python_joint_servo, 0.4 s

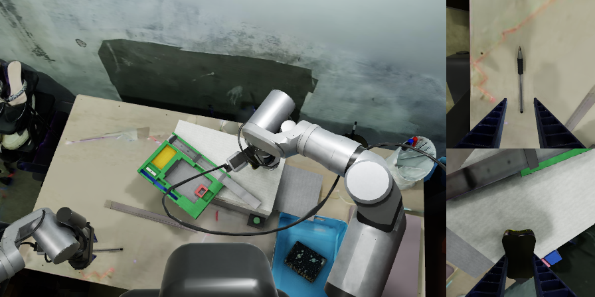R joints -105 -50 98 -81 77 -71 21, 452 -155 182, 1 0 -100, 85 52 1, 33. L joints -11 89 -36 -127 69 62 -48, 220 335 58, 0 0 -100, 100 3 0, 40. Camera 76 -23 1221, 36 -2 -93, -2 -100 2
right.servo_j([-1.840, -0.876, 1.702, -1.417, 1.335, -1.241, 0.363])
right.gripper.move(0.033)
left.servo_j([-0.199, 1.561, -0.623, -2.211, 1.200, 1.077, -0.832])
left.gripper.move(0.040)

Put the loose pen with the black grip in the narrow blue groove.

right.servo_j([-1.841, -0.875, 1.704, -1.417, 1.332, -1.241, 0.360])
right.gripper.move(0.000)
left.servo_j([-0.204, 1.447, -0.668, -2.122, 1.121, 1.090, -0.812])
